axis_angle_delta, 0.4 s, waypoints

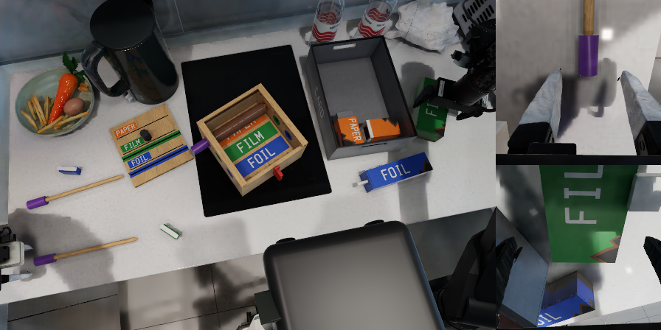R 380 -481 73, 1 0 -100, -52 -85 0, 96. L 276 493 52, -1 -31 -95, -100 2 0, 43. Camera 162 40 743, 29 -7 -96, -24 -97 0

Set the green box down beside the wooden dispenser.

right position: -0.2 -0.1 -5.0; rotation: -0.12 0.96 -0.26 0.4; gripper: 9.6
left position: 0.0 0.0 0.0; rotation: -0.23 -0.24 0.94 0.1; gripper: 4.4
